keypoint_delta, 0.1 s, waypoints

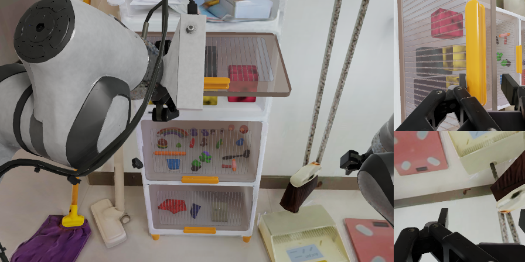R 426 540 595, 14 87 48, -96 0 27, 89. L -30 281 557, 33 57 75, -5 81 -59, 50. Camera 947, 0 56 83, 100 0 0

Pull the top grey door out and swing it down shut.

R499501499506498499498499502 L498552508504498499501506496
